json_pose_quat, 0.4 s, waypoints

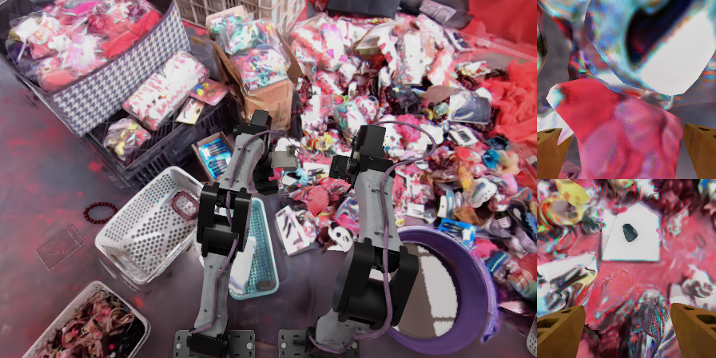R 432 -237 117, 42 -12 -90, -25 -97 1, 69. L 467 -10 24, 0 -26 -97, -99 -12 3, 91. Camera 63 5 884, 41 -1 -91, 0 -100 1
{"right": {"position": [0.432, -0.237, 0.117], "rotation": [0.035, 0.967, -0.121, 0.221], "gripper": 0.069}, "left": {"position": [0.467, -0.010, 0.024], "rotation": [0.096, 0.744, -0.656, 0.087], "gripper": 0.091}}

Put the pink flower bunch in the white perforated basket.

{"right": {"position": [0.433, -0.237, 0.117], "rotation": [0.038, 0.966, -0.126, 0.223]}, "left": {"position": [0.467, -0.010, 0.023], "rotation": [0.095, 0.744, -0.655, 0.089], "gripper": 0.074}}
